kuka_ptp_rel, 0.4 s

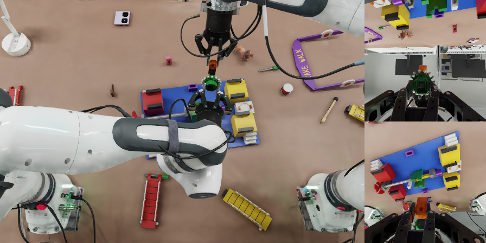R joints 19 24 25 -83 12 87 51, 390 -81 309, -47 5 -88, -12 -99 0, 25. L joints -91 16 5 -117 87 109 47, 290 -68 316, 97 -11 -23, 11 99 -1, 36. Camera -94 15 1027, 35 1 -94, 1 -100 -1

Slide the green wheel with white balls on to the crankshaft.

R: PTP_REL {A1 -0.03, A2 0.01, A3 0.06, A4 0.00, A5 -0.02, A6 0.00, A7 0.01}
R: GRIP(0.0)
L: PTP_REL {A1 0.54, A2 0.40, A3 0.27, A4 0.24, A5 0.50, A6 0.64, A7 -0.14}
L: GRIP(0.5)
